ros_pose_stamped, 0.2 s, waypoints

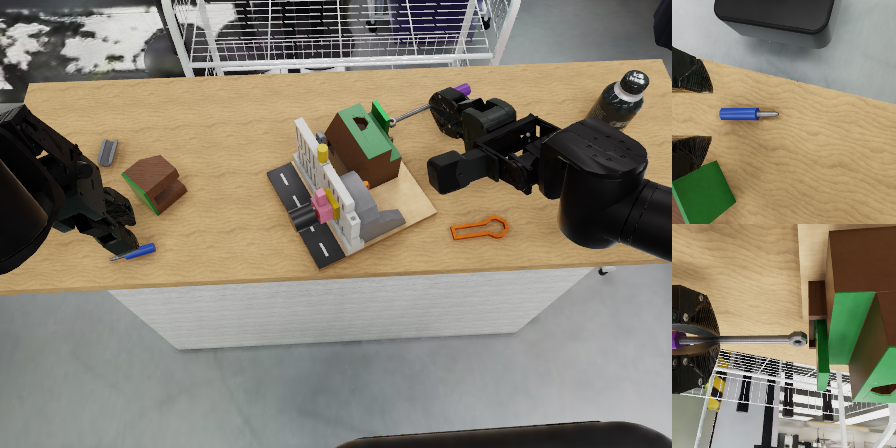R 685 -143 161, 79 34 -50, 46 21 87, 7. L 472 332 161, 5 -20 -98, 97 26 0, 35. Camera 136 55 827, 45 -2 -89, -5 -100 0
right_pose: {position: {x: 0.6847, y: -0.1428, z: 0.1606}, orientation: {x: 0.472, y: 0.726, z: 0.417, w: 0.276}}
right_gripper: {position: 0.0065}
left_pose: {position: {x: 0.4723, y: 0.3322, z: 0.1614}, orientation: {x: 0.605, y: 0.789, z: -0.064, w: 0.081}}
left_gripper: {position: 0.0355}

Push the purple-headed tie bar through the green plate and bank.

right_pose: {position: {x: 0.6814, y: -0.1352, z: 0.1607}, orientation: {x: 0.470, y: 0.727, z: 0.419, w: 0.274}}
right_gripper: {position: 0.0000}
left_pose: {position: {x: 0.4723, y: 0.3322, z: 0.1614}, orientation: {x: 0.605, y: 0.790, z: -0.064, w: 0.081}}
left_gripper: {position: 0.0348}
